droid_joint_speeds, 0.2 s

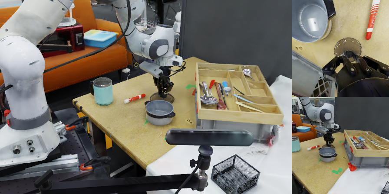R joints 12 44 5 -105 -6 149 11, 606 186 31, 0 0 -100, -15 99 0, 32. Camera 10 -830 710, 38 77 -51, 90 -44 0

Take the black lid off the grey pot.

[0.00, 0.00, 0.00, 0.00, 0.00, 0.00, 0.00, 1.00]
